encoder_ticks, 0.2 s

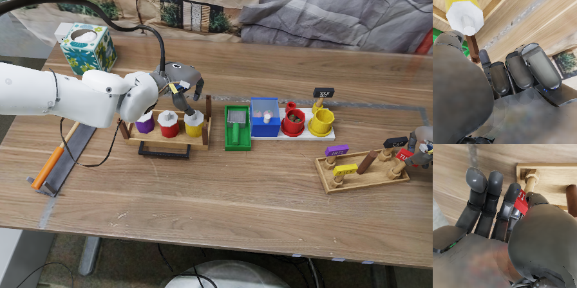R joints 43 -74 -130 -118 13 -48 4, 557 -372 96, 19 36 -91, 87 -49 0, 12, tips -75 152 230, -75 174 228, -92 134 186, -105 129 162, -108 128 139. L joints -45 48 137 -99 -17 19 18, 638 177 122, 9 5 -99, 99 -4 9, 31, tips -72 140 219, -71 183 220, -36 153 135, -15 153 131, 1 157 123. Camera 98 48 786, 54 7 -84, 12 -99 0
2538,1203,573,704,2197,1499,2095,12,-75,152,230,-75,174,228,-92,134,186,-105,129,162,-108,128,139,1534,2590,3610,927,1850,2260,2250,31,-72,140,219,-71,183,220,-36,153,135,-15,153,131,1,157,123

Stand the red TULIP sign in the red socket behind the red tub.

2601,1189,540,677,2186,1489,2124,0,-75,152,230,-75,174,228,-92,134,186,-105,129,162,-107,128,139,1534,2590,3610,927,1850,2260,2250,33,-72,140,219,-71,182,219,-36,153,135,-15,153,131,1,157,123
